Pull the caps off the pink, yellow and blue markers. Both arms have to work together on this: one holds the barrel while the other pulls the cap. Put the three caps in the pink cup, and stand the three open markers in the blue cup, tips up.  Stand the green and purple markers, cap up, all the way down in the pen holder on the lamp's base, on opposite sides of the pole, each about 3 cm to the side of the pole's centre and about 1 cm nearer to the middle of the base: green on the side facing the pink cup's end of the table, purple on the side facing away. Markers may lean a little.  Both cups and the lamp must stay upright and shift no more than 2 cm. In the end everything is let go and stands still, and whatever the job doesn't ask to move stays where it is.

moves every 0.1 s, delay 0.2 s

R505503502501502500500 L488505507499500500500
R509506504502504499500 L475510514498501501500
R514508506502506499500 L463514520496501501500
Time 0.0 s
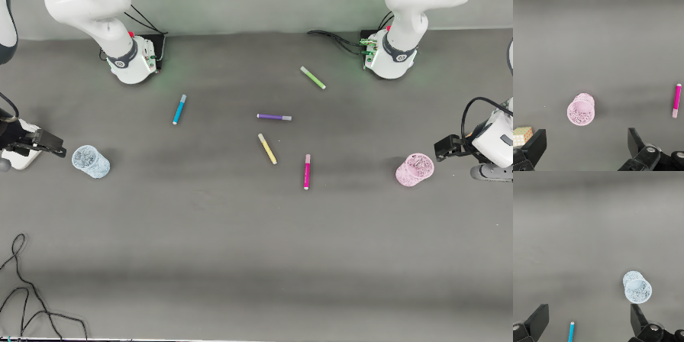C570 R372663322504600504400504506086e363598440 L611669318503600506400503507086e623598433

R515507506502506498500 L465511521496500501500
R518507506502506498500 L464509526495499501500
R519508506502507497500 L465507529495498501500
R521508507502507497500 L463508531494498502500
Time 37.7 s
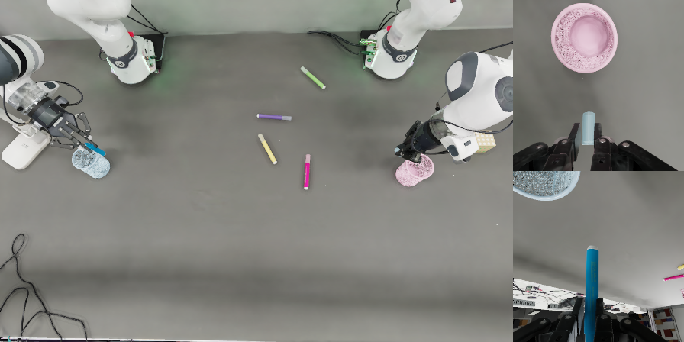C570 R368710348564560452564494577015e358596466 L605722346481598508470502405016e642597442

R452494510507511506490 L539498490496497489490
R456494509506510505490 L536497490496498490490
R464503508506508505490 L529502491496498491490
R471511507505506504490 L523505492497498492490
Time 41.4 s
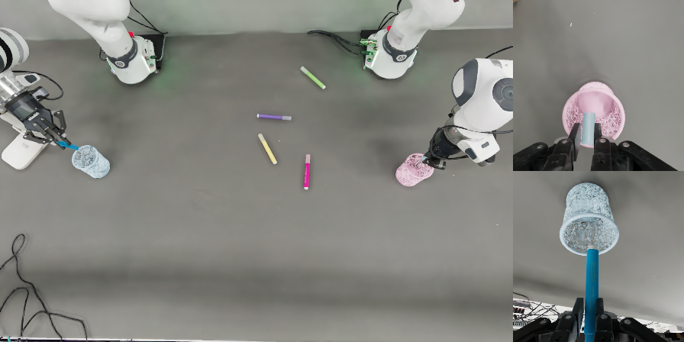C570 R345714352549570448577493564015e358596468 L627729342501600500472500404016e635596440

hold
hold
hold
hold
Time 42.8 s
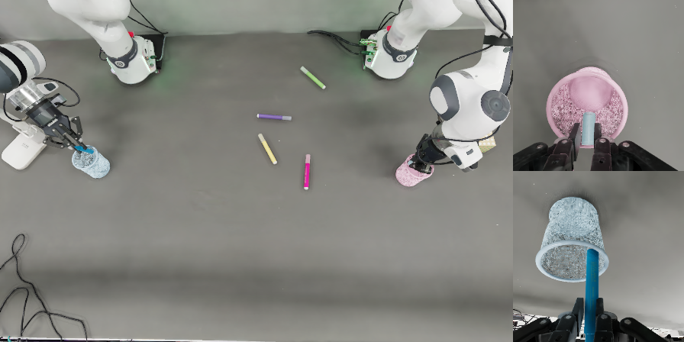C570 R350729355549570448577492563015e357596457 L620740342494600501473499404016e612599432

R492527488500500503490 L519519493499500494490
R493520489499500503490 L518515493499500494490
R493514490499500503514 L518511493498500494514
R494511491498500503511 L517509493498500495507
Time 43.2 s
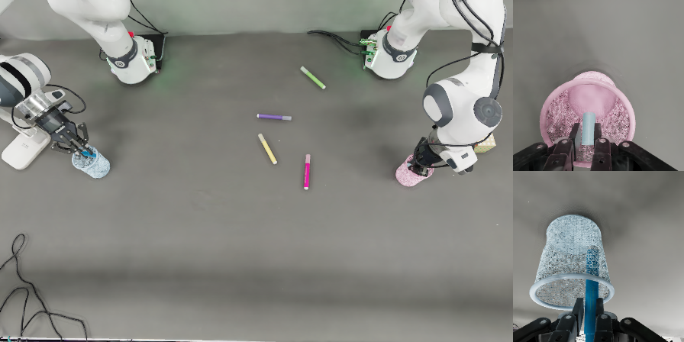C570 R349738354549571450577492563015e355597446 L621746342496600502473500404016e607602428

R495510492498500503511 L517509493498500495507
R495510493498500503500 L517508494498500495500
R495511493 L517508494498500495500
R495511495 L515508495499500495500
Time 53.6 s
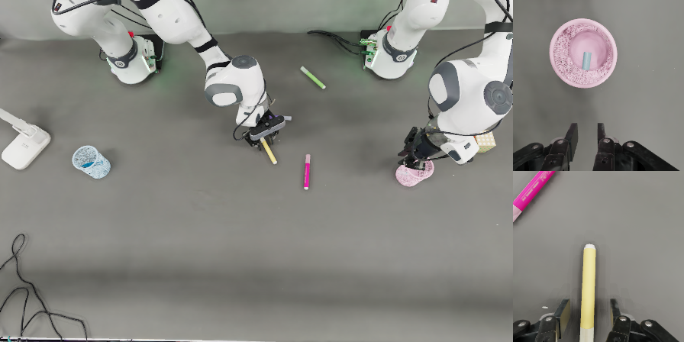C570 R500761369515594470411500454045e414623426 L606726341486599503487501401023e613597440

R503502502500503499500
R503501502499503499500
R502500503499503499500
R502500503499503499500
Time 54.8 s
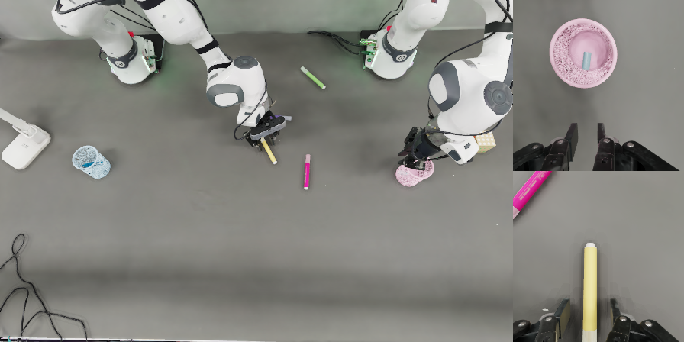C570 R500763370515594469410500457045e416624427 L606726341486599503487501401023e613597440

R500502501
R500503501
R500505501
R500505500
R500506500
R500505499
R501505499
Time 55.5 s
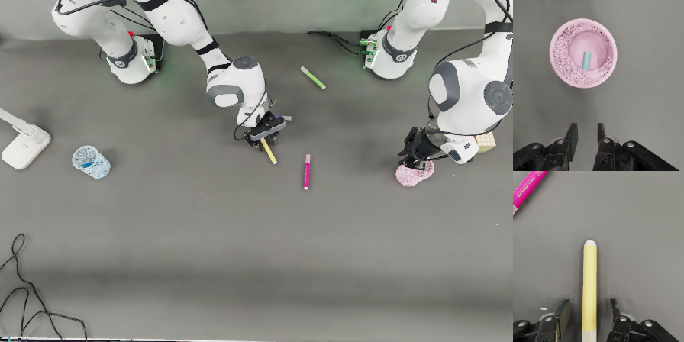C570 R500764370515594469410500457045e416625427 L606726341486599503487501401023e613597440

R500506500
R500507500
R500508500
R500508500
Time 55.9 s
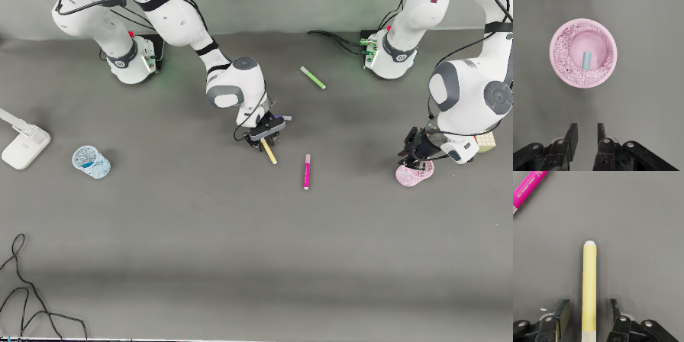C570 R500764370515594469410500457045e416625427 L606726341486599503487501401023e613597440

R500508500
R500508500
R500508500
R500500500
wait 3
R500498500
R500496500
R500496500
R500496500
R500496500
R500496500
R499496500
R499497501
R499497501
R499497502
R498497501
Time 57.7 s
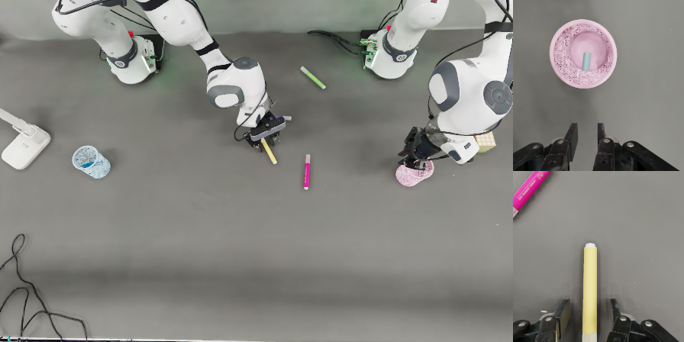C570 R501763369515594468410500457045e416625427 L606726341486599503487501401023e613597440

R498497501
R498497500
R498498501
R498498501
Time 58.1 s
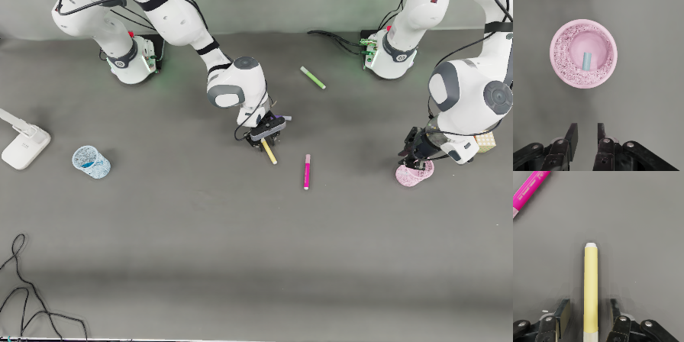C570 R501763369515594469410500457045e416625427 L606726341486599503487501401023e613597440

R498499502
R498500502
R497501502
R497501502
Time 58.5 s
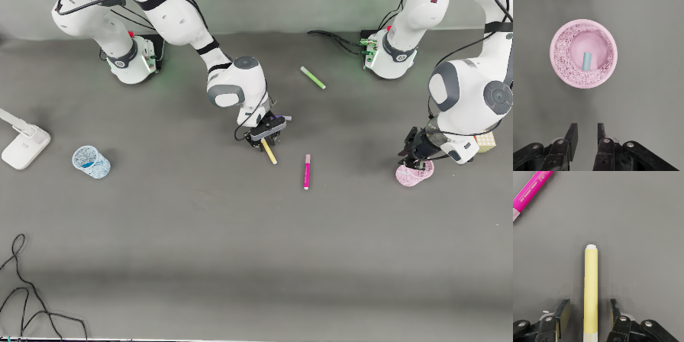C570 R501763369515594469410500457045e416624427 L606726341486599503487501401023e613597440

R498500501
hold
hold
hold
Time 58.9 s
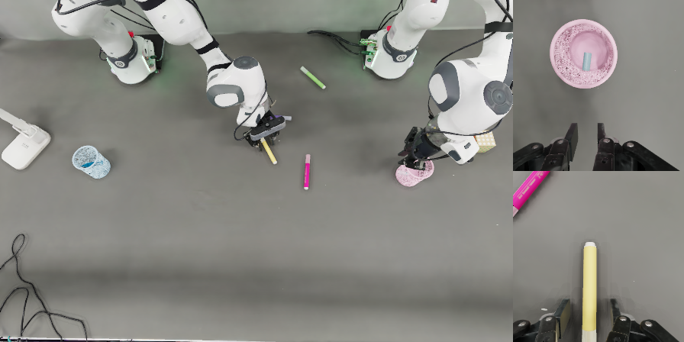C570 R500763370515594469410500457045e416624427 L606726341486599503487501401023e613597440

hold
hold
hold
R500501500500500500460 L486499500500497503505
R500501500500500500460 L472498500501494506505
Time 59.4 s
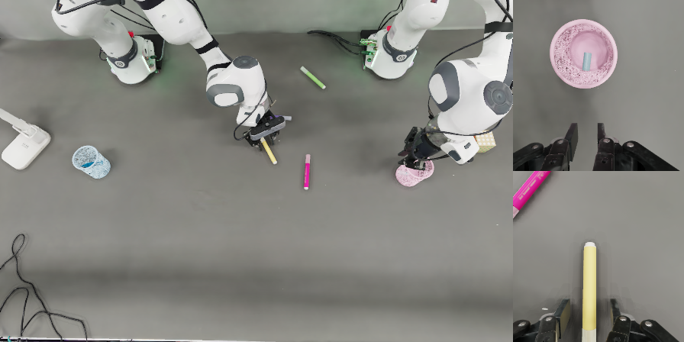C570 R500763370515594469410500457045e415624427 L606726341486599503487501401023e612597440

R500501500500500500460 L458497500501491510506
R500501500500500500472 L448496500501490512500
R500486499501502500485 L448496500501490513500
R499471498501504499486 L452496499501491512500
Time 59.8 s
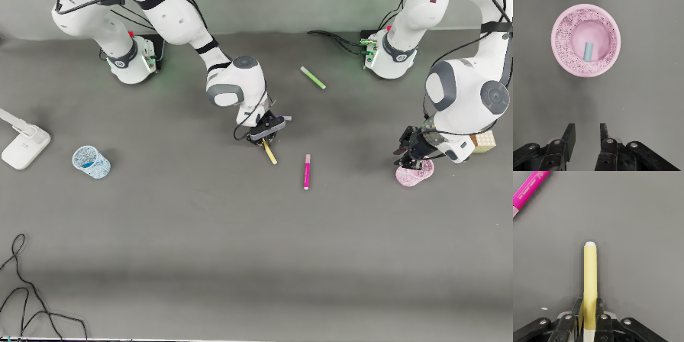C570 R500763370515594469410500457015e415624427 L601726342483598503493502400028e612597441

R498459497501505499486 L457496498501492511500
R494460494503511499490 L455495497501491513500
R490467492505517498490 L449494497501490515500
R488477490506522498490 L444493497501489516505
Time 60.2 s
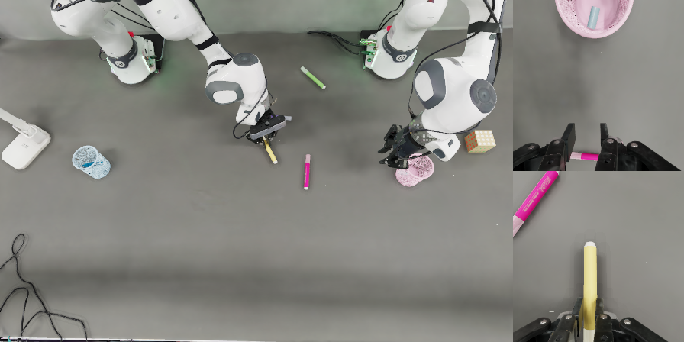C570 R501756369515594470408502461015e413621428 L589725343476597503501503400029e611597442

R488485489506524497490 L441492497501489517505
R490488488507526497490 L440491497501489518506
R492489488507528496490 L440489497502488518500
R493487487507528496490 L441488497502488518500
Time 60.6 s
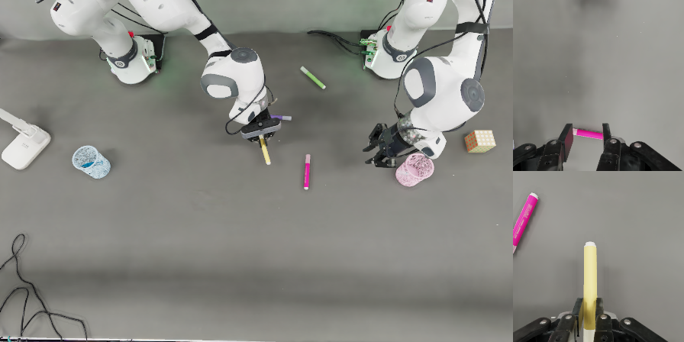C570 R497748365511596473402505479014e408617429 L577724343467594502510505401034e611597442

R495484485507528496490 L441487497502488519500
R496483484507528496490 L441485498502488519500e533501483
R497483484508528496490 L441485499503488519500e532502482
R497483484508528495490 L442485500503487518500
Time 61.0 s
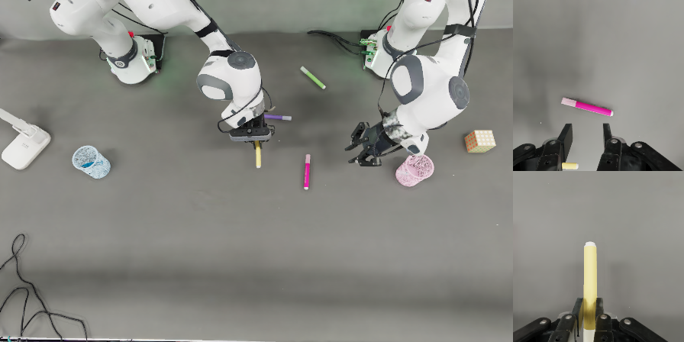C570 R493745362508597478401510505014e406615428 L563721343457590499520508402035e615597440

R497484484508528495490 L444485499503487517500
R497484483509528495490 L446485499504487516505
R497484483509528496490 L448485499504487516505
R497483483510528496490 L449484499505487516506
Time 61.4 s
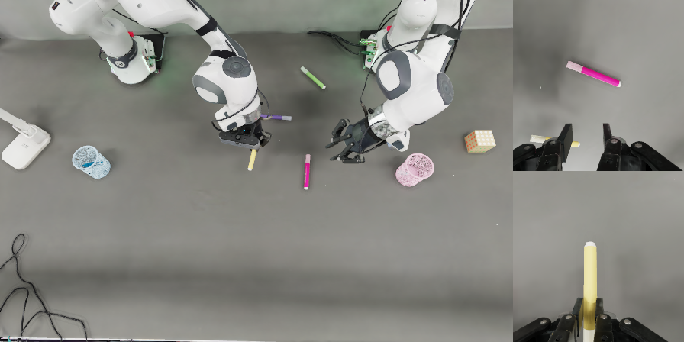C570 R490741358508599485406513532014e403614427 L548718344447584495529513405035e618597438

R497483483510528495490 L449485500505487517500
R497483483510527495490 L449485500506487516500
R497483482510527495490 L450485500506487516500
R497483482511527495490 L450485501507487515500
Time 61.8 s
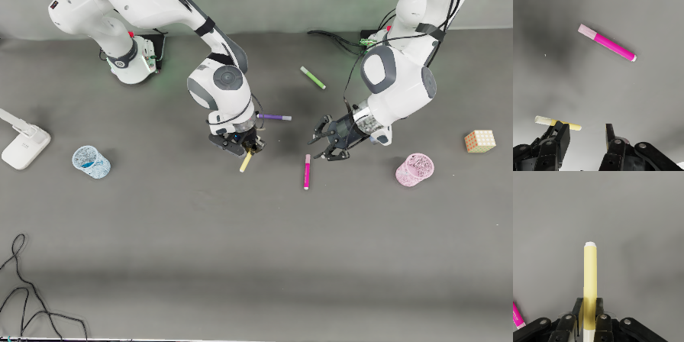C570 R487737354510599493418512556014e401613426 L534714345439579491537518409041e621597435

R497483482512527495490 L451485501507487515500
R497483482512526495490 L452486501507487515500
R496483482512526495490 L452487500507487514500
R499487486509519497490 L466493499507490511500e514517463
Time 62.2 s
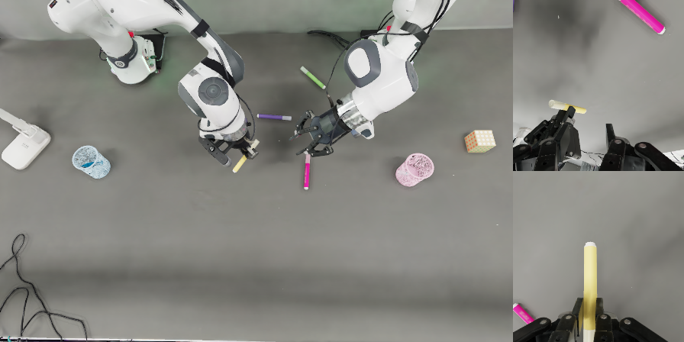C570 R484732350515599502435509575014e398613424 L520709346432572487544525414041e623599429

R500488487509518497490 L469495499507491510500
R501488489509517497490 L473497497507491509500
R501489489508517497490 L474497497507491509500
R502491490506513498490 L480500498506493507500
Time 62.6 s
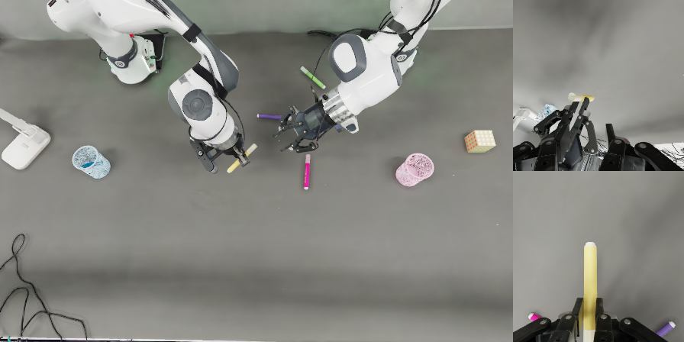C570 R481729347521597508450504586014e396613422 L509705347428567483548531418041e624602423

R502492491505511499490 L483507497506495506500e505517470
R502493492505511499490 L487512495505496504500
R503493492505511499490 L489514494504496503500
R502493492505510499490 L490515495503497502500
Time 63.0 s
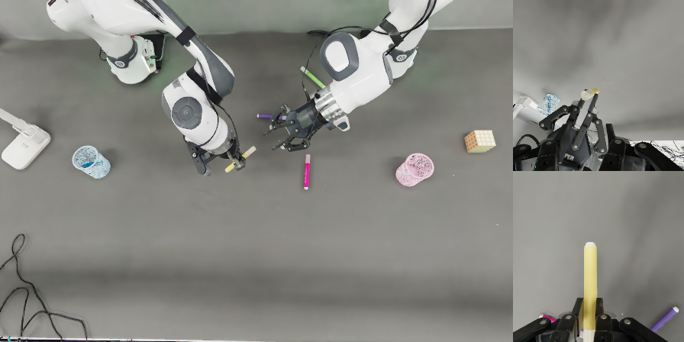C570 R480727345525596511459500591014e394613421 L503703347425564482550536421041e624604418

R502494492505509499490 L490515497503497502500
R502494492504509499490 L491516497503498502500
R502494492504509499490 L491517496503498502500
R502494493504508500490 L492517496502498502500
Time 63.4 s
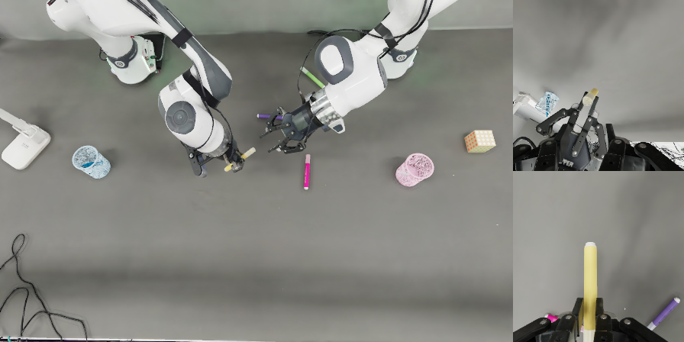C570 R480725344528595514465497594014e394613420 L500704346425564482550537422041e622606415

R503495494503507500490 L495515497502498502500
R503496495502505501490 L497514498
R504497495502504501490 L498513498502499501500
R504497496502504501490 L499512499
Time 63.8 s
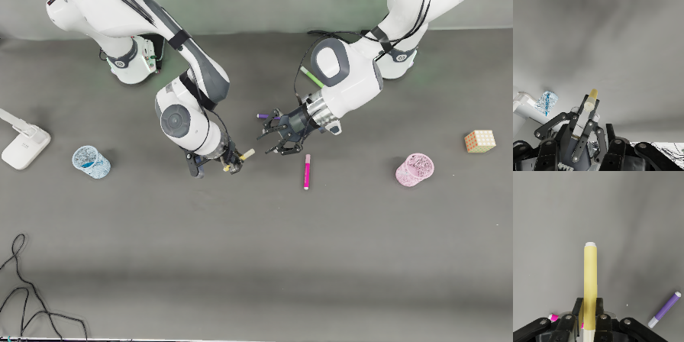C570 R479725343530594514468496595014e393613420 L498705346425563482551538422041e622608412

R504497495502504501490 L499511499e505512484
R503498495501503501490 L499511500
R502501495 L499509501
R501503496 L498506501
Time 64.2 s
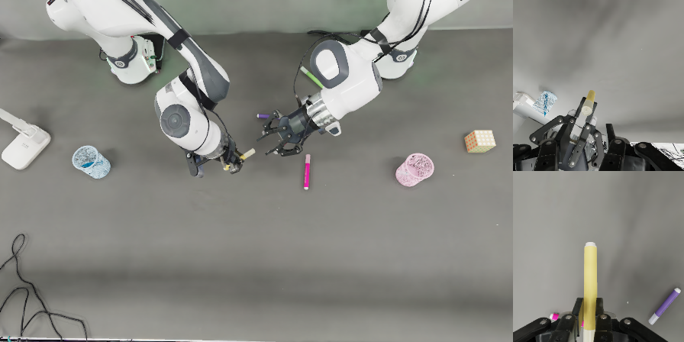C570 R480723343530594515471494595014e393613420 L498707345425564481551538423041e622609411

R501505497 L498502501
R501505497 L498498501
R500504498 L499496501
R500503498 L501496501
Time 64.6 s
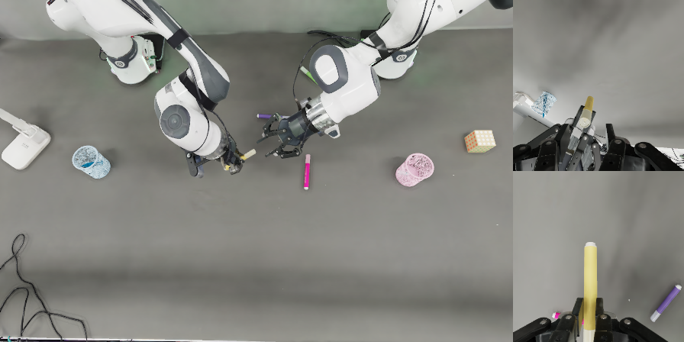C570 R480723342530594515472494596014e393613419 L498709345425563482551540424041e623612407

L502498501
L504499501
L504500500
L504500501
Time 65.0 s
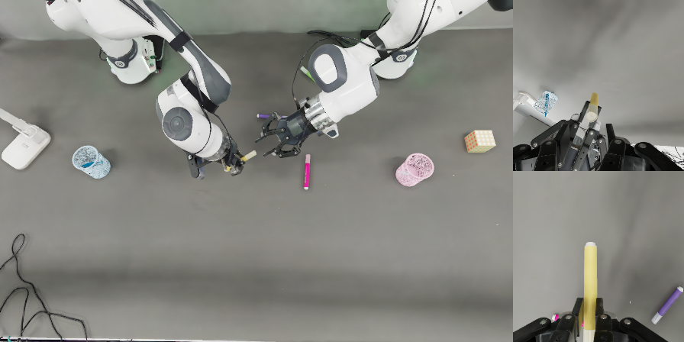C570 R481724342530594515472494596014e394614419 L497709345424563482550539423041e623612406

L504501501
L503501503
L502501503
L502501504
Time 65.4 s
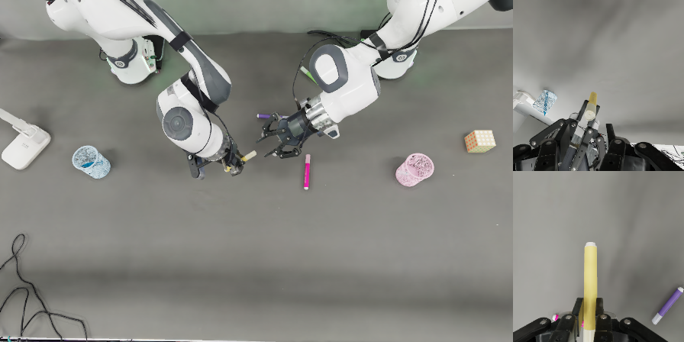C570 R481724342529594515472494596014e394614419 L497708345424563482551539423041e623612406

L501501503
L501500502
hold
hold
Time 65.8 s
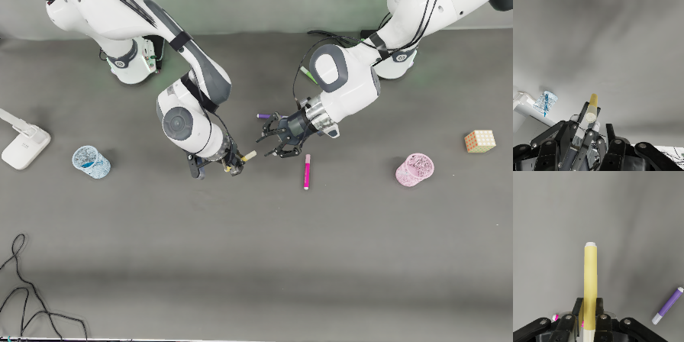C570 R481724342529594515472494596014e394614419 L497709345424563482551540424041e624612406

hold
hold
hold
hold
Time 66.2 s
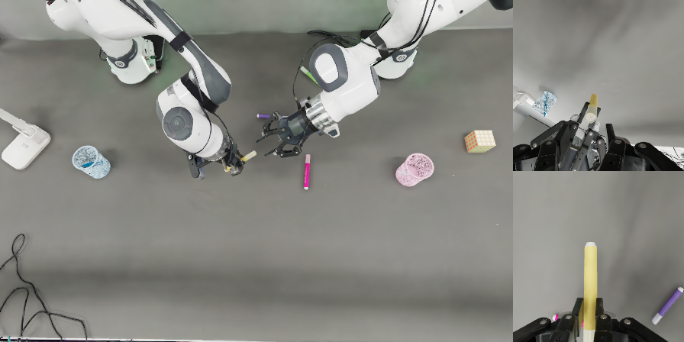C570 R481724342529594515472494596014e394614419 L497709345424563482551539424041e623612407

hold
hold
hold
hold
